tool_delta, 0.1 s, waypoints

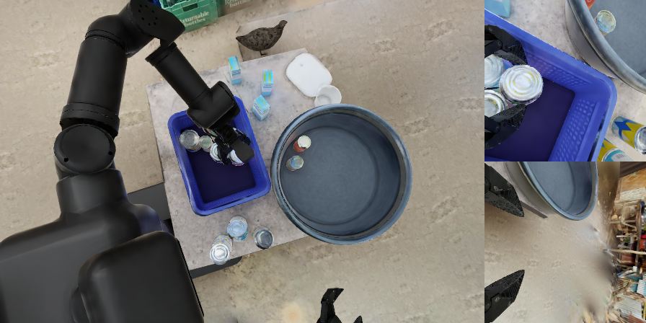R 363 908 -334, 68 59 42, 53 -1 -85, 95. L -9 1037 151, 23 94 -24, -73 0 -68, 72. Camera 1113, 1 99 12, 100 -1 0

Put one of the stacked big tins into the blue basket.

L500501505500500501510
